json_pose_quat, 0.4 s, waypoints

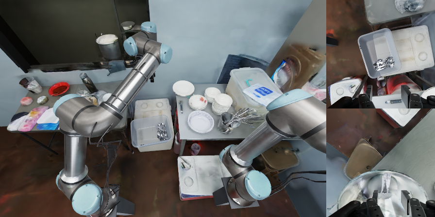R 339 -882 167, 16 -20 -97, 76 65 0, 42. L 628 72 388, 0 0 -100, 99 -17 0, 52. Camera -97 50 971, 62 -3 -78, -7 -100 -1
{"right": {"position": [0.339, -0.882, 0.167], "rotation": [0.117, 0.417, 0.900, -0.055], "gripper": 0.042}, "left": {"position": [0.628, 0.072, 0.388], "rotation": [0.001, -0.766, -0.643, 0.000], "gripper": 0.052}}

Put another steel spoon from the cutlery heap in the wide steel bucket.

{"right": {"position": [0.322, -0.877, 0.271], "rotation": [0.118, 0.418, 0.899, -0.056]}, "left": {"rotation": [0.002, -0.766, -0.643, 0.001]}}
